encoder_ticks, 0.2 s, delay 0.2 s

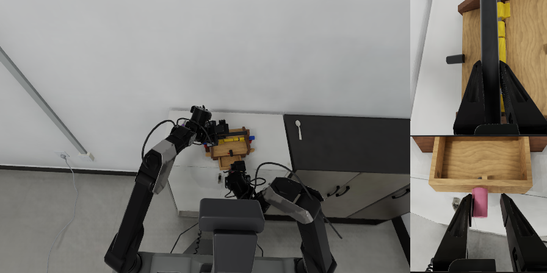R joints 50 121 -41 -44 -35 23, 350 -61 20, 84 14 -53, 15 -99 -3, 31. L joints -29 134 -115 20 -24 53, 476 -10 117, 39 -69 -61, -90 -14 -41, 17. Camera -84 50 927, 56 2 -83, 3 -100 0
2612,3428,1576,1552,1649,2313,31,1714,3578,740,2276,1776,2651,17

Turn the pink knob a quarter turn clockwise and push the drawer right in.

2660,3462,1482,1682,1511,2202,32,1714,3586,732,2295,1776,2651,0
